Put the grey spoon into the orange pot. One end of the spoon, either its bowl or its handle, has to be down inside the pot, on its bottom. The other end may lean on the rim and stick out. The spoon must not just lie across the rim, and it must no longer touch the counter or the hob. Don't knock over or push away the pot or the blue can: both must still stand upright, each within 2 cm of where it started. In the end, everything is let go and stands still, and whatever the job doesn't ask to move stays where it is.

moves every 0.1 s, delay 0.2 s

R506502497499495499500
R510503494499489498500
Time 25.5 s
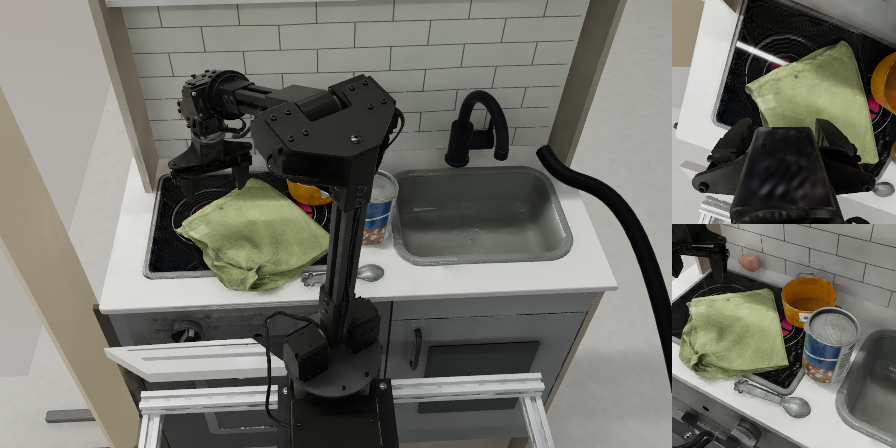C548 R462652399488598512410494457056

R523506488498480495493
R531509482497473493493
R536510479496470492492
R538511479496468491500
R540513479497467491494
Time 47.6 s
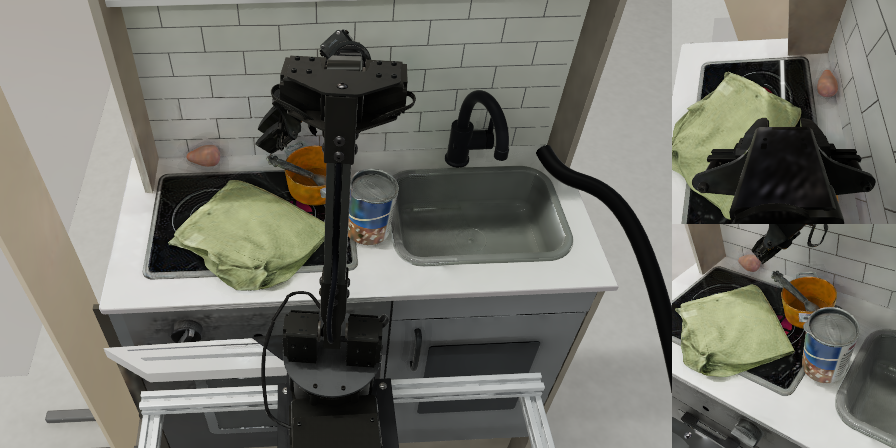C548 R481651421431572499502500400028

hold
hold
hold
hold
hold
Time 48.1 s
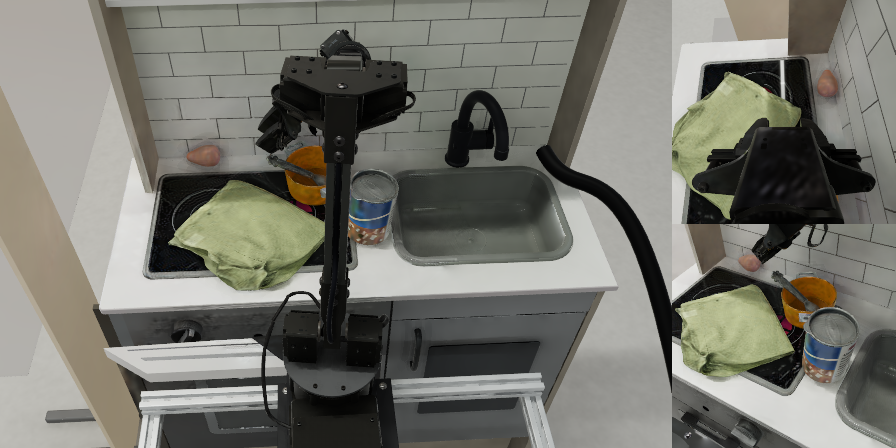C548 R481651421431572499502500400028

done
